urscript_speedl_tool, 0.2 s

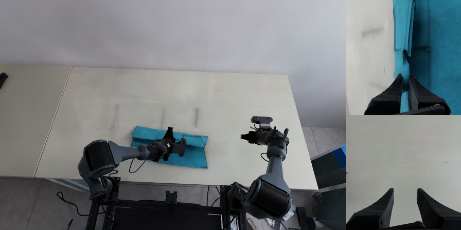R 387 901 361, 2 91 41, 100 1 -6, 37. L 6 980 370, 30 80 52, -15 58 -80, 11. Camera 1044, 1 88 47, 100 -1 0

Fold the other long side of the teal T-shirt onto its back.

speedl(in_tool([0.000, 0.000, 0.000, 0.00, 0.00, 0.00]), a=5) # right
rq_move(157) # right
speedl(in_tool([-0.001, 0.001, -0.002, 0.00, 0.00, 0.00]), a=5) # left
rq_move(255) # left
